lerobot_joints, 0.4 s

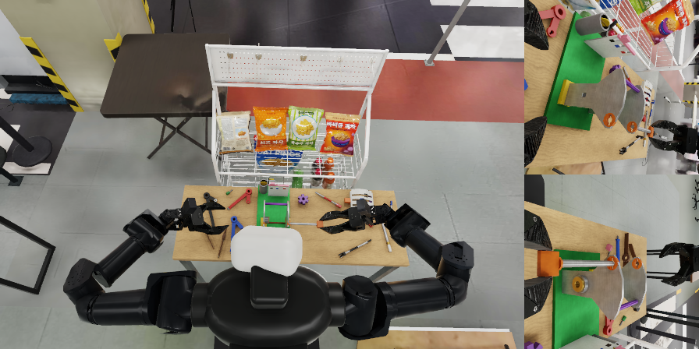R joints 125 -100 -90 -93 -47 -24 55, 353 -234 149, 3 87 -50, 100 -2 2, 30. L joints -4 72 -31 -112 43 4 -40, 384 152 147, 24 -85 -47, -96 -28 0, 79. Camera -112 20 1347, 50 -1 -86, 0 -100 1
{"right_j1.pos": 125.3, "right_j2.pos": -100.0, "right_j3.pos": -90.0, "right_j4.pos": -93.2, "right_j5.pos": -47.4, "right_j6.pos": -23.6, "right_j7.pos": 55.2, "right_grip.pos": 32, "left_j1.pos": -4.1, "left_j2.pos": 72.5, "left_j3.pos": -30.5, "left_j4.pos": -112.2, "left_j5.pos": 43.5, "left_j6.pos": 4.4, "left_j7.pos": -39.8, "left_grip.pos": 85}

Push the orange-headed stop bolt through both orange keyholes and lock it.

{"right_j1.pos": 124.9, "right_j2.pos": -100.2, "right_j3.pos": -90.2, "right_j4.pos": -95.1, "right_j5.pos": -47.0, "right_j6.pos": -22.0, "right_j7.pos": 53.8, "right_grip.pos": 0, "left_j1.pos": -4.1, "left_j2.pos": 72.5, "left_j3.pos": -30.5, "left_j4.pos": -112.2, "left_j5.pos": 43.5, "left_j6.pos": 4.4, "left_j7.pos": -39.8, "left_grip.pos": 86}
